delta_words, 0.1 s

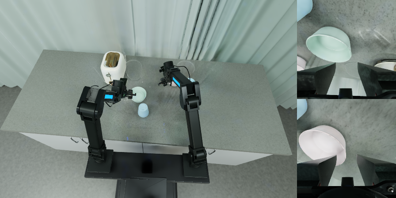R 152 996 706, 5 90 42, -90 23 -38, 40. L -137 973 588, 28 78 55, -96 18 22, 42. Camera 1072, 0 87 49, 100 0 0

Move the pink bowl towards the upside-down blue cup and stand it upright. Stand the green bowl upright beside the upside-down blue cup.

R right 0 open 1 L left 1 down 7 tipnear 3 ccw 1 close 2
